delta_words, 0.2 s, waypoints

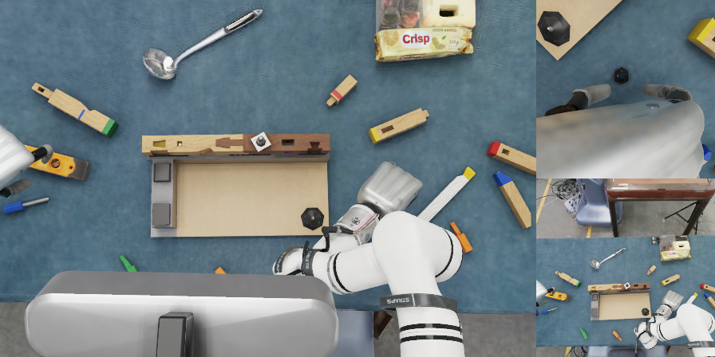R 207 1067 136, -1 100 1, 59 0 81, 42, tips 3 95 122, -9 131 148, -17 78 93, -35 75 87, -51 83 81. L -386 924 156, 28 96 -2, 66 -17 73, 37, tips -1 88 123, 19 121 151, 18 80 75, 34 84 73, 51 87 68. Camera 1136, 0 99 15, 100 0 0

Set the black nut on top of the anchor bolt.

R left 2 down 3 near 1 tipaway 0 open 5i500499500m500500500 L left 10 near 3 tipaway 0 open 6t500500499i500499500m500500500l500500500
